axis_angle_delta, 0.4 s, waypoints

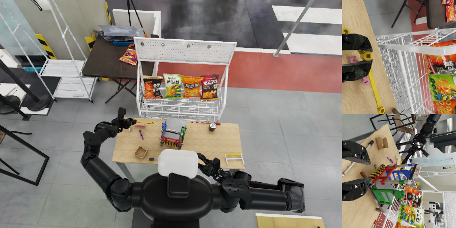R 288 -122 205, 65 67 -35, 70 -71 -5, 31. L 624 313 61, 61 -37 -70, -39 -91 14, 20. Camera -125 42 1408, 52 -1 -85, 2 -100 3

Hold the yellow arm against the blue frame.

right position: 5.3 13.4 3.2; rotation: 0.71 -0.30 0.64 15.0; gripper: 3.2
left position: -8.7 -1.3 5.9; rotation: -0.89 0.37 -0.27 24.4; gripper: 0.0
